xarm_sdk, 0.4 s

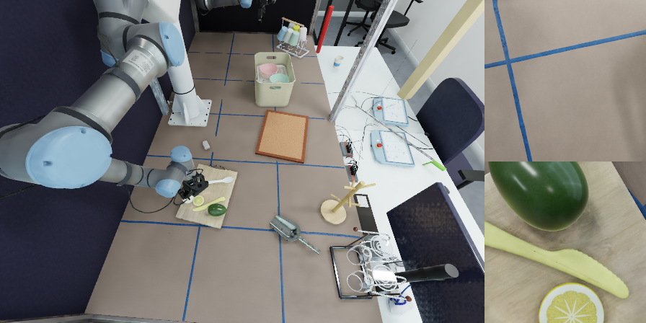R 157 -665 83, -1 -8 -100, -65 -75 6, 70. L 467 690 317, 0 0 -100, -21 -98 0, 87. Camera 425 -1094 1037, -3 56 -83, 100 6 0
right.set_servo_cartesian([157.0, -664.7, 83.1, 176.4, -2.7, -40.7])
right.set_gripper_position(682)
left.set_servo_cartesian([466.8, 689.6, 317.5, -179.9, -0.1, -12.4])
left.set_gripper_position(845)

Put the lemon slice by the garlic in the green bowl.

right.set_servo_cartesian([166.9, -676.0, 63.4, 179.8, -0.2, -40.8])
right.set_gripper_position(686)
left.set_servo_cartesian([467.1, 689.6, 317.5, -179.8, -0.1, -12.4])
left.set_gripper_position(849)
